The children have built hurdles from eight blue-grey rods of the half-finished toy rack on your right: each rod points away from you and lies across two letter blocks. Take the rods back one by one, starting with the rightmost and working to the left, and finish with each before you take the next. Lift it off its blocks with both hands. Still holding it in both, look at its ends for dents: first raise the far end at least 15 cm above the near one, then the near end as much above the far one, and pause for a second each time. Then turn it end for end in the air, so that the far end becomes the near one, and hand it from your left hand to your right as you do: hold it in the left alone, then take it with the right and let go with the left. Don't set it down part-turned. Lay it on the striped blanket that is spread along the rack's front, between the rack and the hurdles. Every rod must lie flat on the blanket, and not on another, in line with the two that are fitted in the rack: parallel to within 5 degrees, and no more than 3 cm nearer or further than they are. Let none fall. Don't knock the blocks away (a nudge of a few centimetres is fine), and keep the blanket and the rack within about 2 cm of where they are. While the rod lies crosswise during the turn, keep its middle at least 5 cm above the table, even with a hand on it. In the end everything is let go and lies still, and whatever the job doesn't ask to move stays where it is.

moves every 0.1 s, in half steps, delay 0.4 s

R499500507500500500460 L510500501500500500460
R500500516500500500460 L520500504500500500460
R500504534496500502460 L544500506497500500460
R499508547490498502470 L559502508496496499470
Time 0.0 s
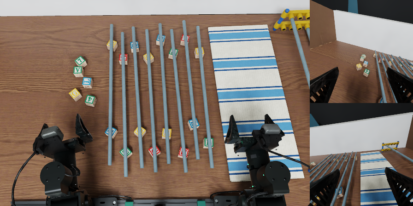C569 R564681310493506600600507507100 L429683306477510597595481524100

R500516537487498502482 L533500505496488499482
R500508537487496502500 L520500501491480498495
R496484544493494505500 L529492503491480498500
R496482557491494508500 L553486509490488497500
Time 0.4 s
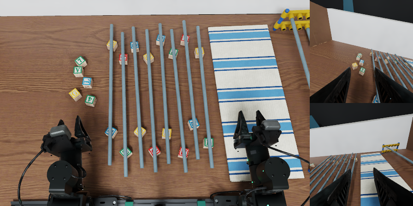C569 R564681315493507600600507506035 L440684308487511599597483514036

R494472563489492509500 L556472511492488494500
R494468563489490509500 L558470513492488491500
R492464564491490511500 L564470515492490488500
R492468564488488511500 L569474517490492487500
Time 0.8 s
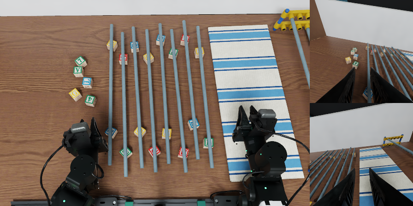C569 R565688321492520598599510506031 L450689308488522597598488515031

R491470566484488513500 L575478517489494485500
R491474563484488513500 L577480518489498482500
R491474563485488514500 L581480519487500481500
R491476563484488513500 L588484520486502483500
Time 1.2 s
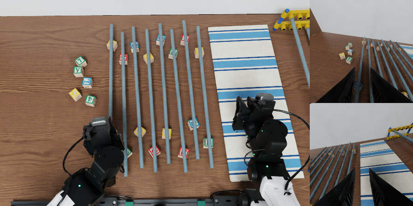C569 R565691330488534593598516507031 L462690310488533593598492516031

R491476560487490512500 L589484519486504483500
R489474562487488512500 L594492517484506481500
R489478562484488513500 L596496517480506483500
R492478559485490511500 L590496514480508483500
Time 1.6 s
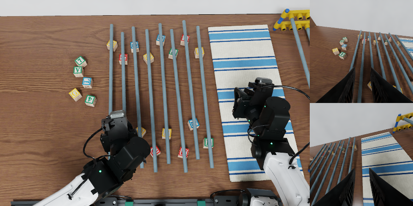C569 R564694338482549585597524507031 L473692312488545588599495516031

R489480559487490512500 L595498515480508483500
R488482561484490513500 L598502515479508485500
R490484557487490512500 L595504512480508486500
R487484558487490512500 L595508512480510486500
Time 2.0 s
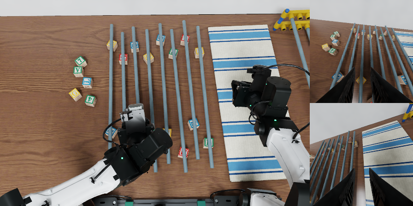C569 R563697345475561575595531507031 L485694314492556582599494513031

R485488558485490511500 L597510512480510486500
R483490559487490512500 L597510512479510487500
R480494557487488512500 L600514509479508487500
R474496554487488512500 L603516512481508489500
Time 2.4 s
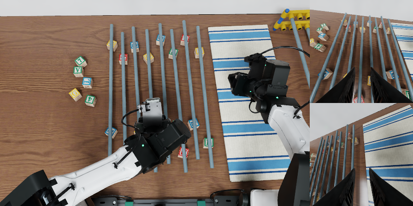C569 R561700351468570564593538505031 L497697316497566575599493511031

R470498556487488512500 L606520512481508489500
R466502552488490511500 L602524511485508490500
R460504550491490511500 L600526509488506490500
R455504543494490510500 L591524507491504492500
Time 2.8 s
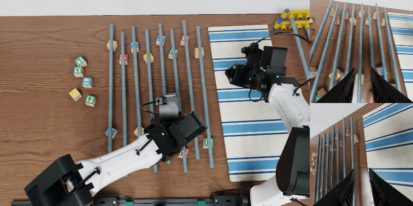C569 R560704357462577552590543501031 L510701318501575566599492507031

R462498536498492509500 L571516506492502494500
R464496530502494507500 L560514507498502493500
R465494528503494505500 L554512507501500493500
R464494527505494504500 L552512507
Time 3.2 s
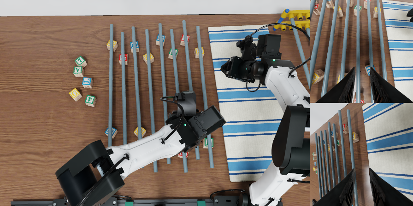C569 R556708362458580542588547499031 L524707319505580559599491505031

R467494527506496505500 L549510508502500494500
R472492526507496504500 L546504508502500494500
R476492525506496502500 L543502508502500494500
R481492523506496502500 L536498507502500494500
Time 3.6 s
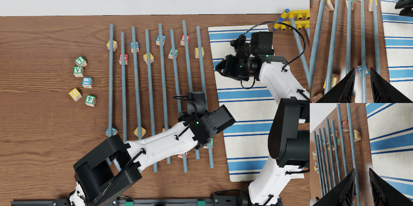C569 R553711363456581539587548498031 L530711320505582557599491504031

R479490524506496502500 L532500506
R479488524509498502500 L533502505
R476490525509498502500 L536504504
R476492522507496501500 L531504503
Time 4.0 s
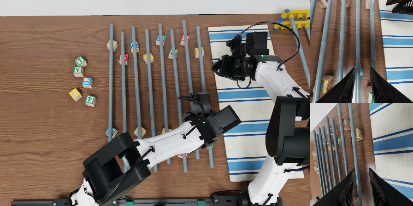C569 R550713363455581538587549498031 L533713321506582557599490504031

R481494516 L529500503
R487494515506498500500 L523496504
R490492518506498500500 L523494504504500495500
R491492516506498500500 L523494504504500495500
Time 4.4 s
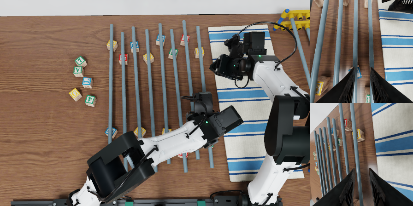C569 R548713364455580539587550499031 L535714321506582557599490504031

R490492515 L523494504504500495500
R491492516 L519496503
R495490515 L510498503
R499492510 L503498503
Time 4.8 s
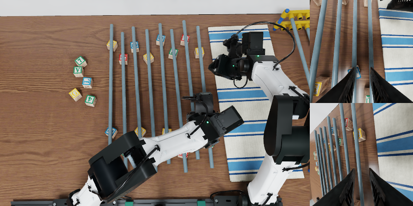C569 R548713365454580539587550499031 L536714321506582557599490504031

R500494506
R502498504
hold
hold
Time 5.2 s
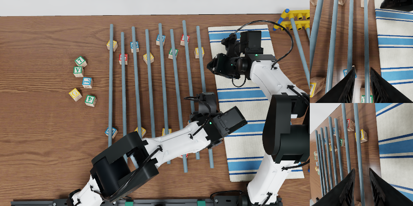C569 R547712366454579540587550501031 L538714321507581558599488504031

hold
hold
R499504502 L502502504
R495508503 L503506505
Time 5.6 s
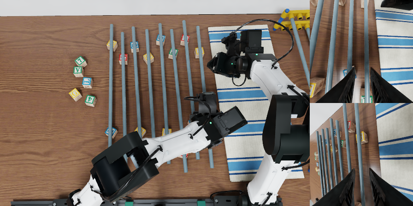C569 R547712367454579540587550501031 L538714321507581558599488504031

R484516510 L510512513
R474522515 L512518520
R470528517 L511524528
R473530516 L507524529
R478528513 L505522525
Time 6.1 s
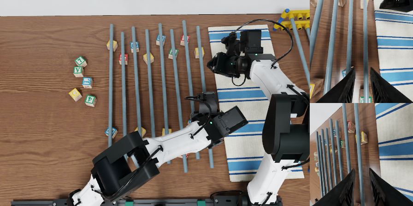C569 R546713368454579541587549502031 L539714322508581559599488504031

R487518510 L497516521
R491514508 L493514520
R492512509 L490512521
R491512508 L489514522
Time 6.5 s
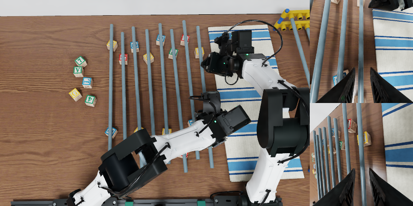C569 R541718370454579540587549502031 L543718324508580559599487504031

R489514507 L490516521
R490512505 L489514519
R492512506 L490514518
R492512506 L490514518
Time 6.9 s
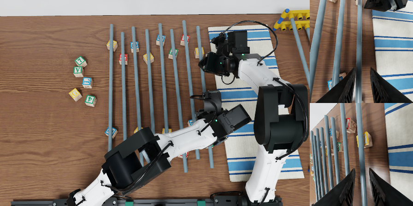C569 R540720372454579541587549502031 L543719326508580559599487504031

R495508503 L491510516
R496504502 L490508512
R497502500 L491506511
L491506511
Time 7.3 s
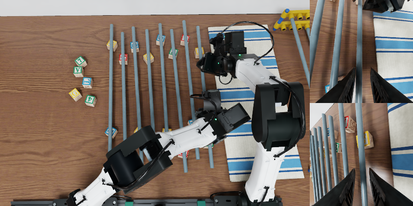C569 R539722373454579540587549502031 L543721327508580560599487504031

L491506511
L492504509
L496504505
hold
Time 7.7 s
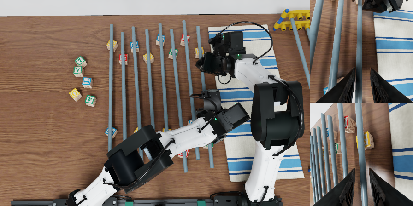C569 R538723373454579541587549502031 L543721328508580559599488504031

hold
hold
hold
hold
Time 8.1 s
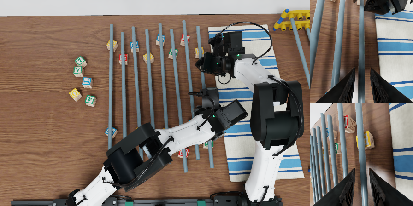C569 R538723373454579540587549501031 L542722329507581559599488504031

R501500498500500500469 L498500499500500500469
R501500498500500500469 L498500499500500500469
R500500497499500502488 L498500499500500500489
R497500495497500503488 L503500497498500499489
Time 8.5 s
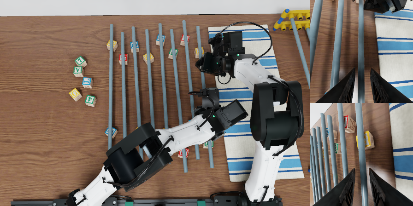C569 R538723373454579540587549501031 L542722329508581558599488503031

R497500495497500503488 L503500497498500499489
R497500495 L503500497
R498500496 L503500497
R498488496 L503488497
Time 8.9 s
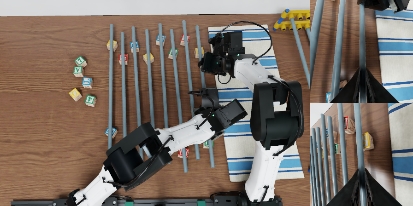C569 R539723374455579541588548502012 L542722329507581558599488504012

R498476496 L503476497
R490442497503500503490 L494450498504502498490
R483408501510502503490 L487424500511502499490
R466364503523502504490 L467400501523504498490
R451328505534504503490 L448382505535504499490
R456358502529504503490 L455404506531502500490
R456366496530506505490 L448414505531504503490
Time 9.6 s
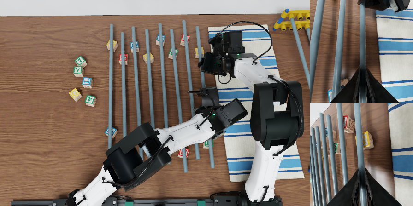C569 R539722373455580540588548501012 L541720328507582556599489504012

R451372492533506505490 L444422504533506502490
R448382487529506506490 L442428497531506503490
R461398485525506505490 L454434495526506504490
R475424486517506504490 L468450494519506503490
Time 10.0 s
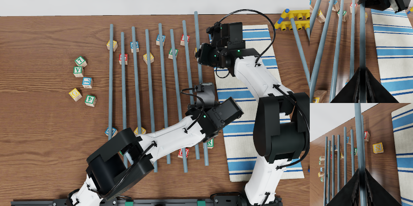C569 R533702375456574551588547507012 L535707330509573568599487501012

R483446486512506505490 L475462492513506503490
R485454487510506503490 L481468492511506502490
R488454487510506503490 L484470491511506502490
R490460487507504504490 L487472491510506503490
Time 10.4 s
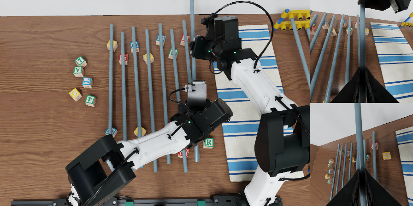C569 R526688375457566561588546513012 L528699331509563577599487499012

R490462487507504504490 L488472490509506505490
R490462487509504505490 L488472490509506505490
R488458487509504505490 L485472490510504503490
R489458485510504503490 L485470490510506503490
